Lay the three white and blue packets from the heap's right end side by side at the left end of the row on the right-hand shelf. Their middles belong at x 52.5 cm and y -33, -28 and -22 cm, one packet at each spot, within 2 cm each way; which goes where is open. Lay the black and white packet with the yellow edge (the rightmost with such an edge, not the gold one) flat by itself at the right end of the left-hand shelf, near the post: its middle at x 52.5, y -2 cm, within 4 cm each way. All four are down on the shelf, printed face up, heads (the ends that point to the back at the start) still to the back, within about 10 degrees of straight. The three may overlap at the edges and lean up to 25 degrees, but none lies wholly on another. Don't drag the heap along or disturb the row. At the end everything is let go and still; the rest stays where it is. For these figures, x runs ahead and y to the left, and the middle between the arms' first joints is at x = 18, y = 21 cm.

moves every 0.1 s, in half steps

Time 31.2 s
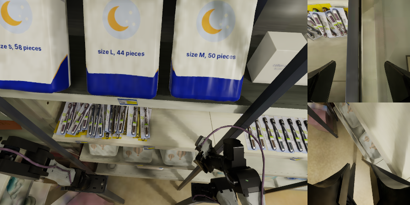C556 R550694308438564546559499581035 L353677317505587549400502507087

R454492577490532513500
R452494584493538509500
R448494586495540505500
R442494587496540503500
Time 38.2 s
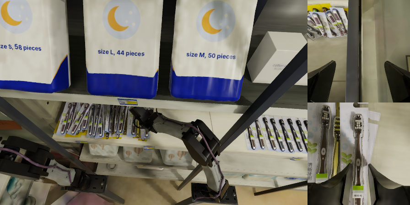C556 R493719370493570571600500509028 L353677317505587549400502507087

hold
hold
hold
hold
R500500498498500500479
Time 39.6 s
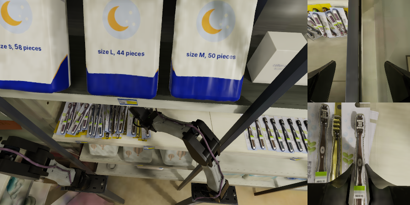C556 R494717369495572569600498509017 L353677317505587549400502507087

R500420488
R497424494505500507490
R492432499507500509490
R490440499507500509490
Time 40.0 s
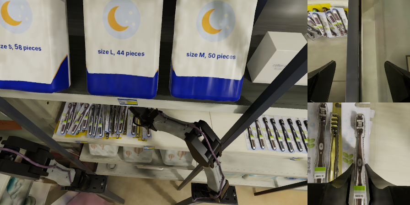C556 R495715368496573568599496510017 L353677317505587549400502507087

R490442501507500509490
R488440500509500509490
R488446502509500509490
R492462503507500507490
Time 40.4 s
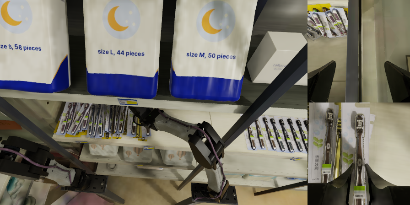C556 R494710368494571570599498510017 L353677317505587549400502507087

R497484504
R502504500
R502510500
R502508500
R502508500
R502508500
R502508500
R502508500
R502508500
R502508500
R502508500
R502508500
R500508500
R500508500
R500508500
R500508500
R500508500
R511500481497490494490
R523492463496480485490
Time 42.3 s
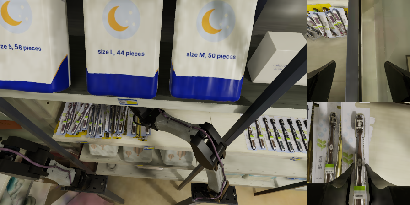C556 R494708367494570571599498510017 L353677317505587549400502507087

R538486441495470479490
R544464425497462477490
R533448432498462484490
R533450432498462486490
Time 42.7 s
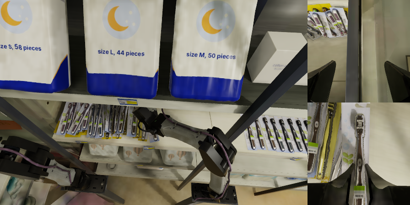C556 R502706359493572569597488522017 L353677317505587549400502507087

R542464429494462483490
R555476417491460479490
R558474415490458481490
R559470419490458483490
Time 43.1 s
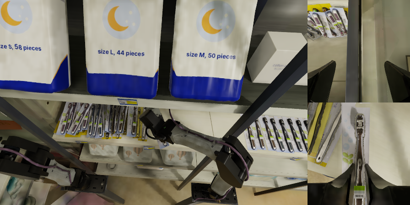C556 R510702349490574566591480536017 L353677317505587549400502507087

R561472421490458483490
R545480437490466485490
R549482436490464485490
R553484432488462484490
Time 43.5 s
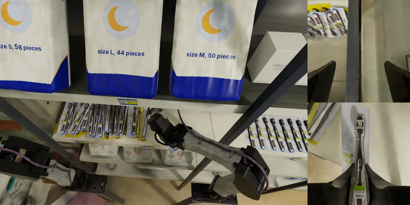C556 R517699342487576564585475546017 L353677317505587549400502507087

R569482422488460482490
R553482436490466487490
R556484441490464487490
R562490440486462484490
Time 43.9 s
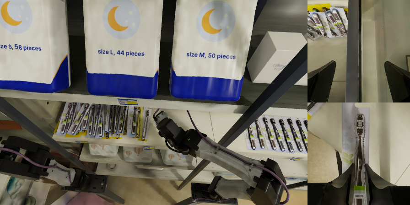C556 R527695334483579559575471560017 L353677317505587549400502507087

R574490429486460482490
R562488442488466486490
R564490442488466486490
R570496441486464482490
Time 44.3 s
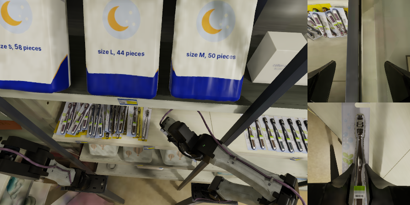C556 R536691327480581555565468569017 L353677317505587549400502507087

R581496434485462480490
R566496442486466484490
R564498440486466484490
R569502437484462482490
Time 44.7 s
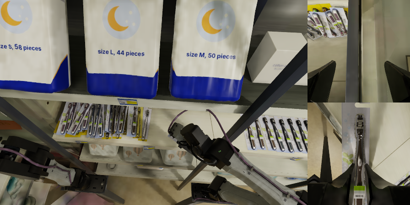C556 R545689322480583552555466576017 L353677317505587549400502507087

R580502430485460480490
R562504440486466484490
R563508438487464480490
R565510436485462478490
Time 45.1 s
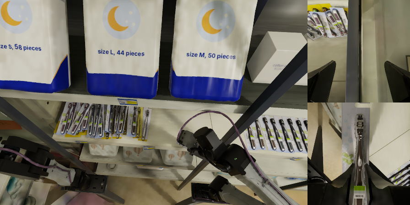C556 R557686315482586547542463583017 L353677317505587549400502507087

R576508431485460476490
R580506430486460472490
R582508430482456467490
R564510440484460472490
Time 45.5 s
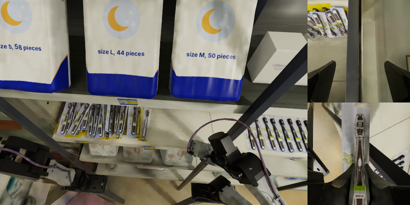C556 R571686309490590543527461588017 L353677317505587549400502507087

R566510444482462467490
R567508448482462465490
R552506456484468472490
R554508455481476473490
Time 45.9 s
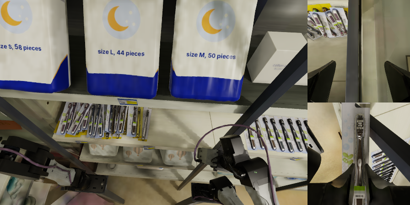C556 R582686304503593537514463592017 L353677317505587549400502507087

R557508451482480471490
R544508457485486480490
R544508457486496482490
R550510458486510484490
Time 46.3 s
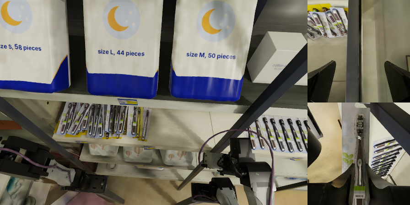C556 R591686299515594532513467593017 L353677317505587549400502507087

R558508455489528489490
R554506459491530493490
R545504468496528499490
R539504481501528504490
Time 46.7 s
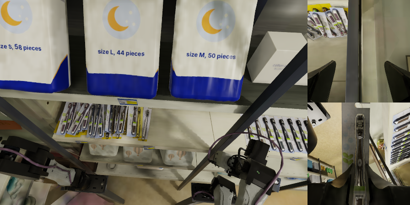C556 R602686290528594520538470587017 L353677317505587549400502507087

R539506493509528509490
R540506503517526512490
R543506510524526513490
R546506518531522512490
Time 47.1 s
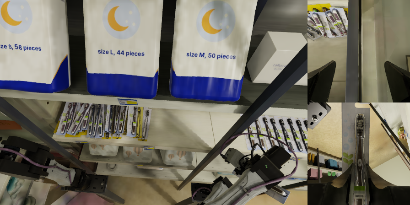C556 R609687285528595514560472575017 L353677317505587549400502507087

R550508533539518513490
R554510546545518514490
R554512568550514515490
R553512588555512513490
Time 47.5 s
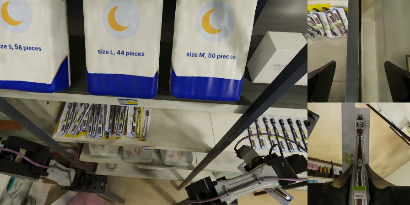C556 R617690286521595521575470559017 L353677317505587549400502507087

R543510605557512514490
R534510611556514516490
R521506602551512513490
R508508604546512516490
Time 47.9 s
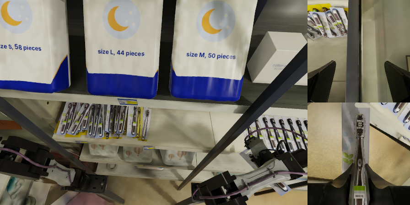C556 R624694297516591537582466547017 L353677317505587549400502507087

R502508607546512518490
R499512615546512520490
R495514616543514522490
R493510616543514522490
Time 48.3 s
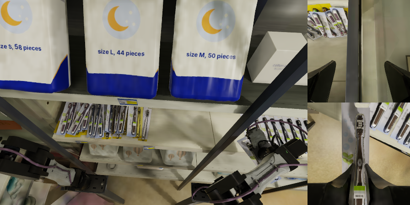C556 R625699312512586550588467535017 L353677317505587549400502507087

R491508616543514522490
R492502594538510519490
R486502593536510519490
R483502599536512521490
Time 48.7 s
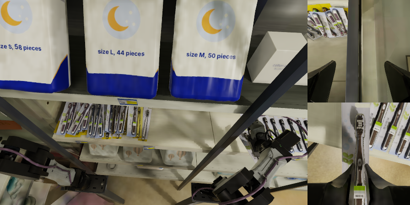C556 R625702324510580559593471524017 L353677317505587549400502507087

R475508610537510525490
R478504588532508520490
R478502586531512522490
R474504591533514525490
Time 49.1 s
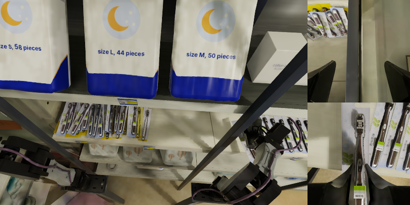C556 R623706336507575565596478514017 L353677317505587549400502507087

R469510597533514529490
R465520594528516530490
R468520591524518529490
R474514577521518525490
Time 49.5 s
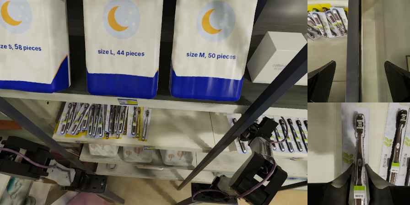C556 R617713348502571570600492505017 L353677317505587549400502507087

R478516562515518522490
R482516548510516517490
R480518542506514515490
R486510530505508511490
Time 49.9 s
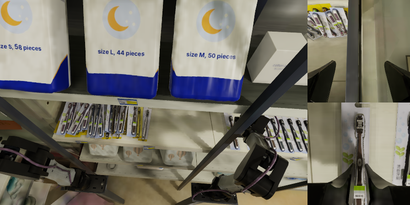C556 R614718353502572570600501496017 L353677317505587549400502507087

R493506525507504505490
R497504522510502501490
R497506522510498499490
R493508519510496501490
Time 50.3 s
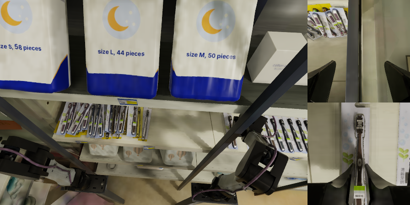C556 R614720355503572570600502493017 L353677317505587549400502507087

R492508515508496501490
R492506513508496501490
R490508513508494499490
R490508513508494499490
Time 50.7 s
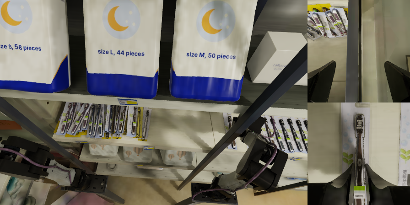C556 R615722355504572570600503492017 L353677317505587549400502507087

R490504511508494501490
R490498511508494501490
R489498509508494501490
R489498509506494501490
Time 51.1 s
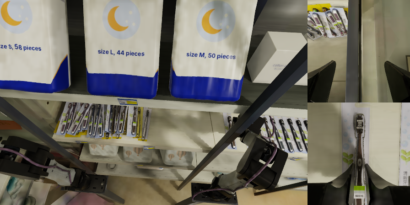C556 R615723355504571570600502492017 L353677317505587549400502507087

R489498509506494501490
R489498509506494501490
R491498507506494501490
R491498507504496503490
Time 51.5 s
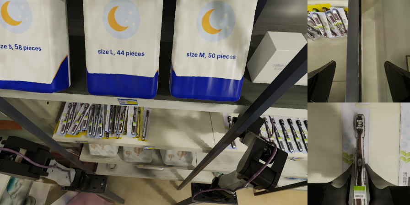C556 R615723356504570571600501493017 L353677317505587549400502507087

R491498505504496503490
R492498503
R494498503
R494498501
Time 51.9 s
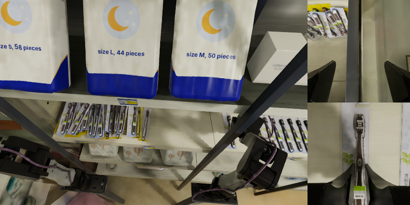C556 R614723356503569572600502494017 L353677317505587549400502507087

R496498499
hold
hold
hold
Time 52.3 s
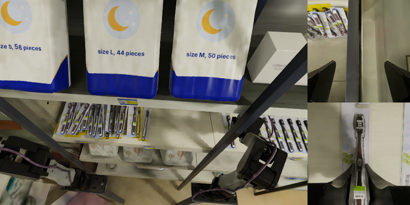C556 R614723357502569572600502494017 L353677317505587549400502507087

hold
hold
R500500498498500500519
R500500498498500500519
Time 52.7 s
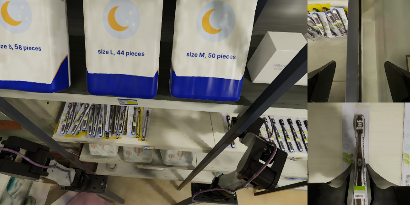C556 R614723357502569572600503495027 L353677317505587549400502507087

R502496498498500500515
R500490498
R500476498
R502460500
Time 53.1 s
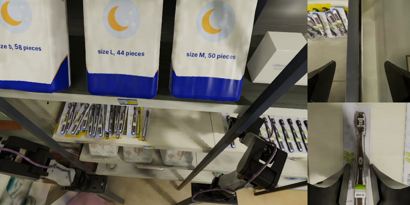C556 R613723356501570571600504495035 L353677317505587549400502507087

R504436501
R506414501
R518406468507488491500
R527408431508478485500
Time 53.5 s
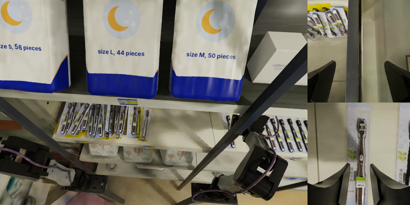C556 R613715356501569572600503496035 L353677317505587549400502507087

R530424409508474483500
R522438408509470481500
R505450414508466483500
R495466435506470489500
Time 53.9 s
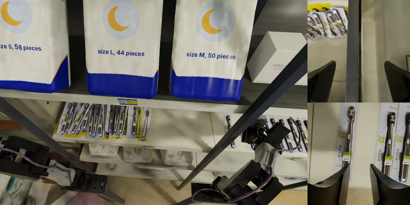C556 R620704342501564577600494504035 L353677317505587549400502507087

R489466434508474487500
R485462431512476485500
R486454420515480482500
R482466435512482487500
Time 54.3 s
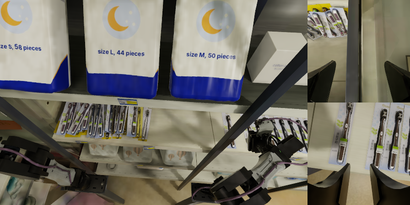C556 R622697330501559581598484510035 L353677317505587549400502507087

R466472435511484489500
R458472434514486488500
R456462423516492484500
R441460430515492480500
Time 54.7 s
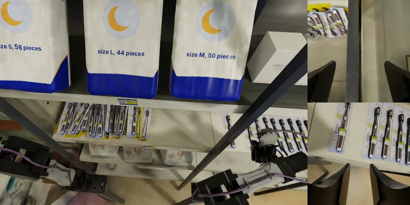C556 R621691318506553585596473509035 L353677317505587549400502507087

R426466436513490480500
R423476454510490485500
R409484468506486485500
R396488478500480484500
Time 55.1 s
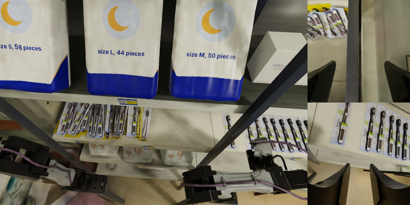C556 R613686310513549586591459510035 L353677317505587549400502507087

R405492485498482486500
R398498491491478493500
R392500496484472496500
R396500496480472499500
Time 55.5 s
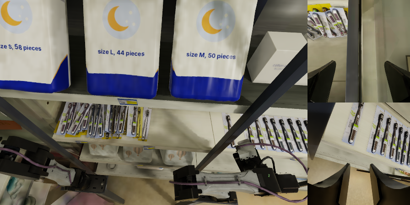C556 R601685309509551585585451521035 L353677317505587549400502507087

R396504492473468506500
R401508487466468514500
R405518483464472528500
R410524482463478533500
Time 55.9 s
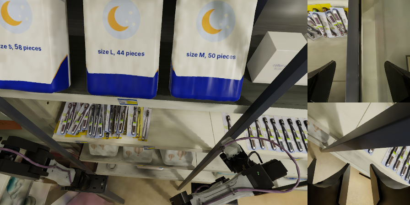C556 R585687310485561578578459548035 L353677317505587549400502507087

R416524479465488538500
R418522479467492536500
R452514484476504525500
R454516484480506526500
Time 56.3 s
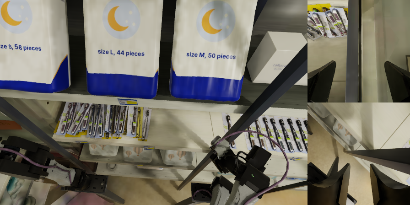C556 R571689309463566565574480564035 L353677317505587549400502507087

R450518485482504526500
R455514486487498520500
R455510492489500519500
R458506500489504519500
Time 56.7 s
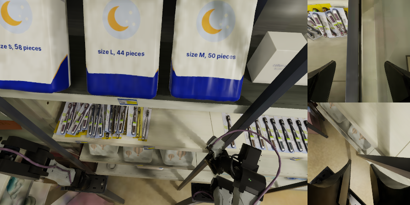C556 R563692307452565559573492568035 L353677317505587549400502507087

R442506512489500519500
R449500534487510519500
R457498565488528513500
R460496586487538508500
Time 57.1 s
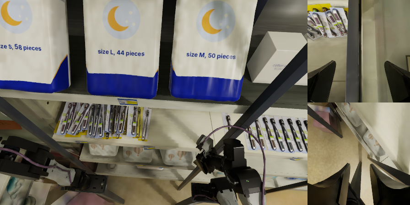C556 R550694307440566545564506577035 L353677317505587549400502507087

R466498592489542505500
R463498596494548501500
R459494597500552500500
R449492596502550498500
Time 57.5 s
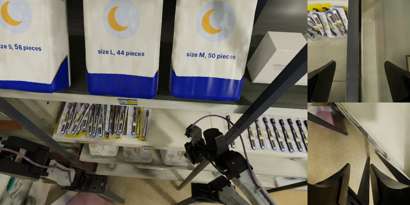C556 R542697315445571543571514569035 L353677317505587549400502507087

R464482586506546499500
R460472589512548500500
R450466590516548500500
R434466590516546498500
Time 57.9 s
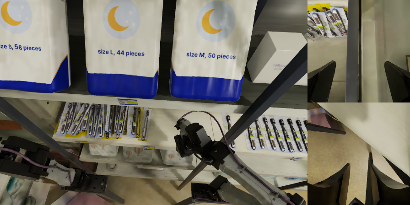C556 R535701322456577546582513556035 L353677317505587549400502507087

R449468580516542500500
R451472580516544498500
R447472580518546498500
R432478584517546496500
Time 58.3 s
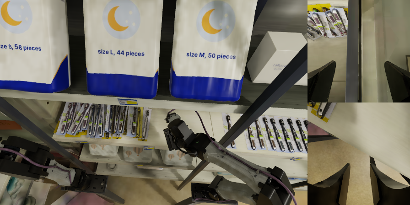C556 R525703329467580551590509544035 L353677317505587549400502507087

R450480572516540498500
R452482572518542498500
R450484572519542496500
R435490576517544494500
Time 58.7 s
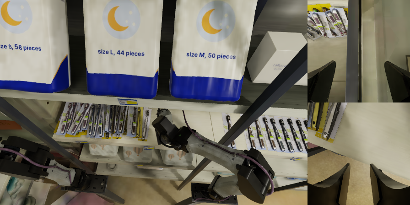C556 R515705336477580556595506530035 L353677317505587549400502507087

R453490566517538494500
R461494565517540494500
R467500564517540492500
R456506571515544490500
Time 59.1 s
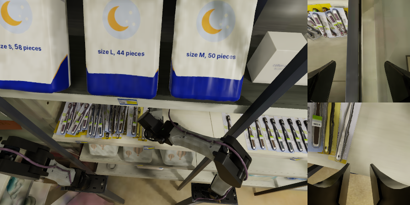C556 R503706345486578561599505516035 L353677317505587549400502507087

R473506555513536490500
R483506552513534490500
R494504548513530490500
R491504549513528490500
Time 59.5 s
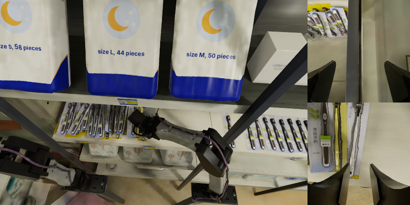C556 R494710352496576565600504502035 L353677317505587549400502507087

R494506544513524490500
R501506536512520487500
R504502531512518487500
R509496525510516487500
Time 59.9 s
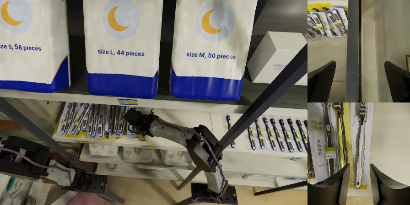C556 R491713357500575566600504495035 L353677317505587549400502507087

R513496524510512489500
R517494526510510489500
R518496529508508487500
R518498535508508487500
